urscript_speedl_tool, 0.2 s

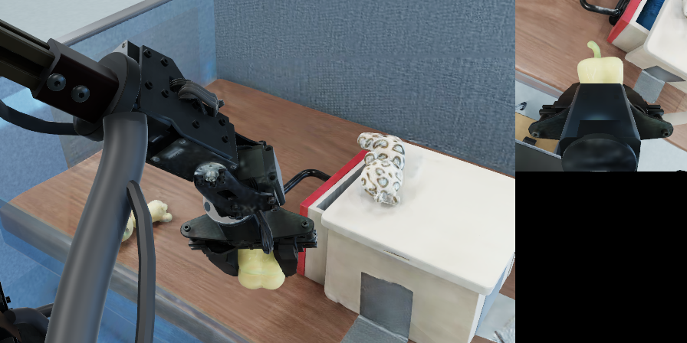R 2 357 381, 21 90 37, 98 -16 -15, 40. Camera 449, 0 58 81, 100 0 0

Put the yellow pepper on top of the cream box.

speedl(in_tool([0.045, 0.092, -0.206, -0.11, -0.02, 0.28]), a=5)
rq_move(255)
